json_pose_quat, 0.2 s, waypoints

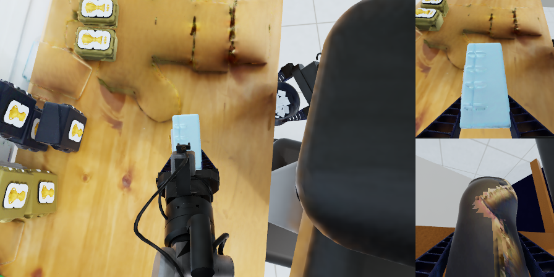R 71 -247 -93, 57 47 -67, -64 76 0, 91. L 261 -38 88, 24 -75 -62, -95 -31 0, 57. Camera 197 41 873, 4 -15 -99, -97 -24 0
{"right": {"position": [0.071, -0.247, -0.093], "rotation": [0.381, -0.314, 0.859, 0.137], "gripper": 0.091}, "left": {"position": [0.261, -0.038, 0.088], "rotation": [0.255, 0.727, -0.530, 0.354], "gripper": 0.057}}

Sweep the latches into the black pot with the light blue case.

{"right": {"position": [0.044, -0.251, -0.092], "rotation": [0.381, -0.315, 0.858, 0.137], "gripper": 0.051}, "left": {"position": [0.260, -0.038, 0.067], "rotation": [0.258, 0.726, -0.530, 0.355], "gripper": 0.016}}
